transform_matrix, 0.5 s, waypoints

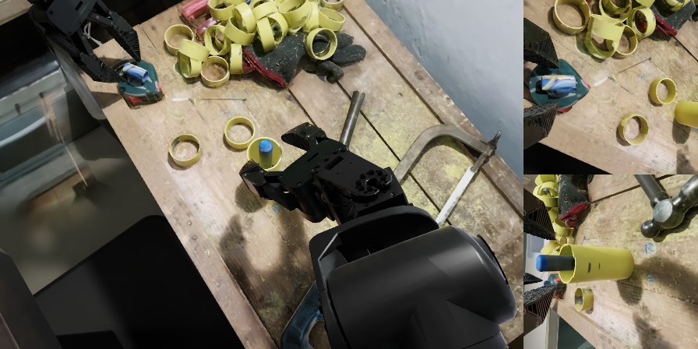R 338 26 127, -1 70 -71, -100 -3 -1, 55. L 259 302 53, 23 -44 -87, -89 -46 0, 41. Camera 198 -149 707, 18 24 -95, 80 -60 0
right matrix: 0.025 -1.000 -0.015 0.338 -0.713 -0.028 0.700 0.026 -0.700 -0.007 -0.714 0.127; gripper: 0.055
left matrix: 0.400 -0.887 0.232 0.259 -0.767 -0.462 -0.444 0.302 0.501 -0.001 -0.865 0.053; gripper: 0.041

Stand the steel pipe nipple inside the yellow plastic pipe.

right matrix: 0.026 -0.999 -0.019 0.336 -0.712 -0.032 0.701 0.014 -0.701 -0.004 -0.713 0.155
left matrix: 0.407 -0.885 0.227 0.255 -0.766 -0.466 -0.442 0.308 0.497 0.006 -0.868 0.085; gripper: 0.042
